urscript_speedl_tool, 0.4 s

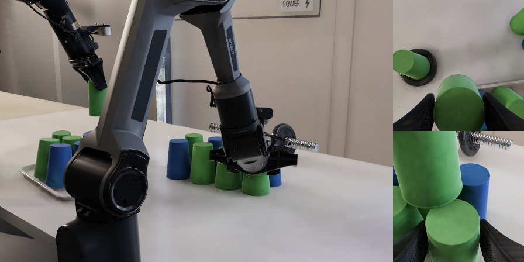R 121 261 883, 21 43 88, 97 0 -23, 49. L -239 119 1089, 38 89 26, 53 3 -85, 46. Camera 321, 0 21 98, 100 0 0

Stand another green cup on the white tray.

speedl(in_tool([0.000, 0.000, 0.000, 0.00, 0.00, 0.00]), a=5) # right
rq_move(141) # right
speedl(in_tool([-0.061, -0.026, 0.021, 0.01, 0.01, -0.03]), a=5) # left
rq_move(149) # left
